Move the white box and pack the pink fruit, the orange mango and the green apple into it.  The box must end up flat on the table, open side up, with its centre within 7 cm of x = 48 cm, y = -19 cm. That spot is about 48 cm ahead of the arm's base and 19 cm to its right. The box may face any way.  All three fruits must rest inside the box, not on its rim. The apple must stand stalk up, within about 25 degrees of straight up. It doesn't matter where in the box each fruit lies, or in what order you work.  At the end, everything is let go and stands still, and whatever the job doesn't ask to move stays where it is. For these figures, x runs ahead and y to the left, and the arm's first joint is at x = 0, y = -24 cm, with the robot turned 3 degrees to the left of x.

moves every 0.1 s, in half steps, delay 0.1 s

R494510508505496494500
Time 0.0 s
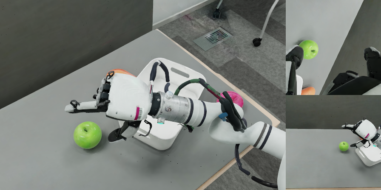C553 R474637331425565508436424512103e594635308

R490520517510492487500
R485528526518482479500
R484534528522470474500
R485534534529468472500
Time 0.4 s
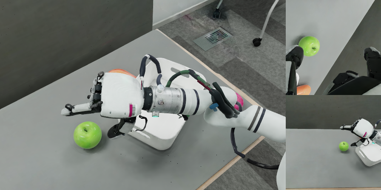C553 R471641335433574506426433494103e589629319

R486536532532468471500
R486536529537474470500
R486538532540482470500
R484536531540500470500
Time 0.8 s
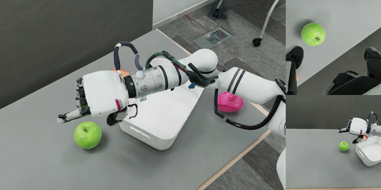C553 R467648341448584516418455465103e580618332

R484534531540516470500
R482528524538526473500
R479522522535530476500
R483522520531526478500
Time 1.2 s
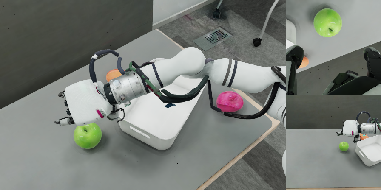C553 R465656347474586543405484475103e575611337

R486510512524514488500
R486514512521512486500
R488510509514512488500
R488510513516506489500
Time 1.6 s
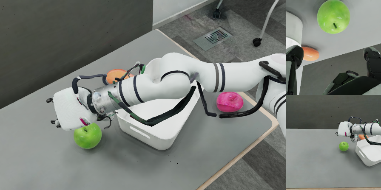C553 R462658350489582556401497485103e568607339

R488518519512508487500
R492512514506506492500
R498502506
hold
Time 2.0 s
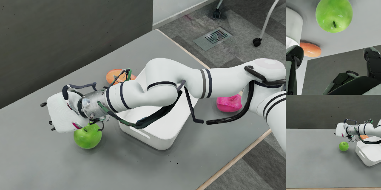C553 R461661352495579561401503489103e563609339

hold
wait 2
R500522500
R501544498503500500500
R504574495
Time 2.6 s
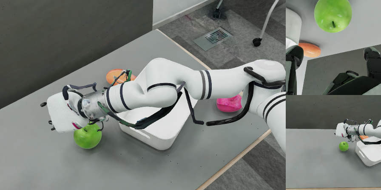C553 R461665353495579562401503489103e563612337

R503586492504500498500
R505578494
R505562494
R500540497
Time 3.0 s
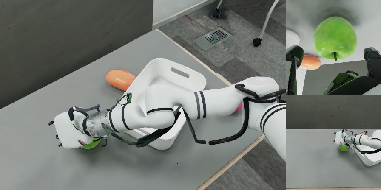C553 R461680351496578563401504489103e563619334

R501532498
R500514500
R502506501
hold
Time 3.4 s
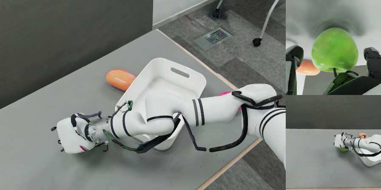C553 R461683351496578563401504489103e563622333

hold
hold
R500504500500498500460
R500504500500500500460
R503504500500500500460
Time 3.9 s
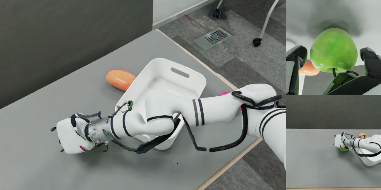C553 R461684351496578563401504489077e563622333

R501502498500500500474
R501502498500500500476
R501502498500500500476
R500484500498500499476
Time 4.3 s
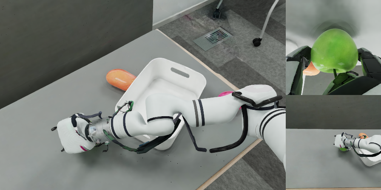C553 R462684351496577563401503489076e563621333

R498466503
R494428511
R495406514
R505388526
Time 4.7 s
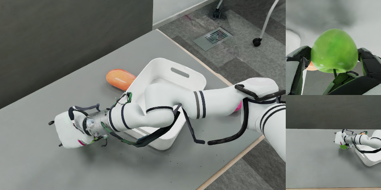C553 R461672352497578562401505489076e564616336

R524386535502498501490
R558414553502494501490
R583442562500490503490
R600476570499492502490
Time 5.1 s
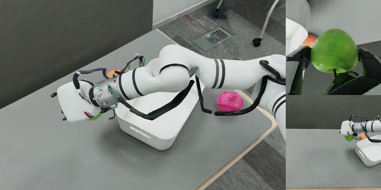C553 R472655361492577564402505482076e573605338

R601490568496490502490
R607504567496490499490
R609504569494492501490
R605506566496492499490
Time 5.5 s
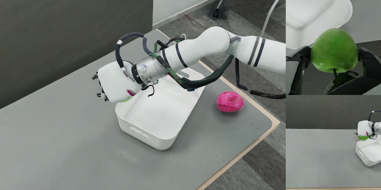C553 R493654375484576563404504471076e589597336

R603506567496494499490
R577506550
R558504536498500499490
R528500516
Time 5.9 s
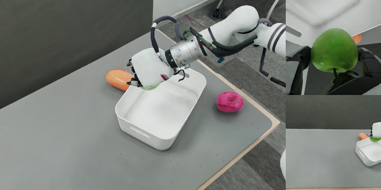C553 R509655385482577561406504467076e593594334

R511500508
hold
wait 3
R502526501
R503552502
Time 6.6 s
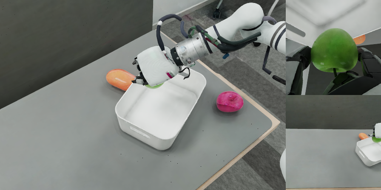C553 R510656386481577562406504467076e592596334

R506586502
R506602502
R507594500
R509576502
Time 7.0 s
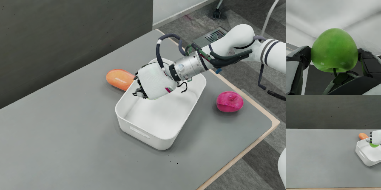C553 R510675386482577561406504467076e589603334

R506552502
R504536501
R502518501500500500522
R500510500500500500522
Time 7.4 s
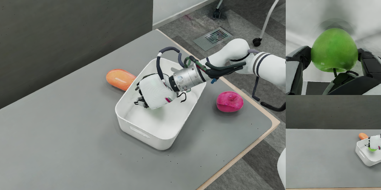C553 R511683386482577561406504467076e587608334

R497502500499500502518
R498500499499500502510
R499498502500500500507
R499500502500500500505
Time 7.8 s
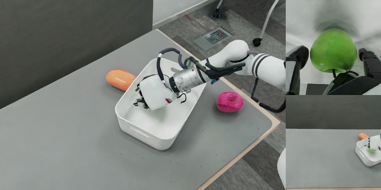C553 R511683386482577561406504467087e586609334

hold
hold
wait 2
R498478499
R498458499
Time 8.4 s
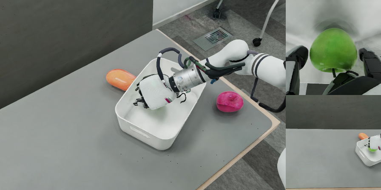C553 R511682386482578560406503467088e588607334

R497428500498510509500
R496410499494520518500
R494410498492522534505
R492420497490520547505
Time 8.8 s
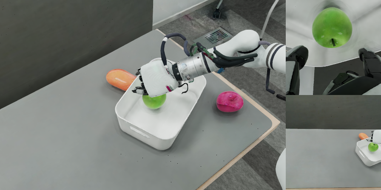C553 R510664387477576561403488478088e594599333

R492442501478522549506
R480446510474522548506
R470464523470526540507
R462480531465530534506
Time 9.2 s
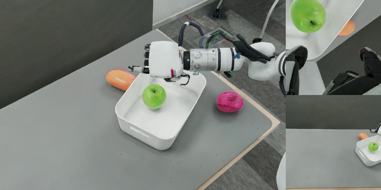C553 R506654388461576552411454500091e597599331

R459494534462538521506
R460502533460542513505
R463508522458542506505
R467512518459542502505
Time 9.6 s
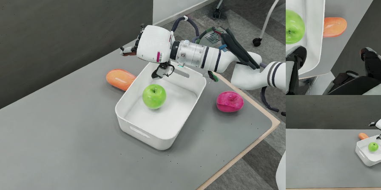C553 R498655395466585539422450539093e595608330

R467510518462544497505
R468512513462546494505
R470510513462548494505
R472508517464550495505
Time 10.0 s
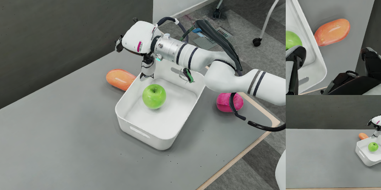C553 R492658399480595525440468574095e583621327

R474510521468550493505
R474514521467550490505
R472520521469552492505
R468524523470550493505
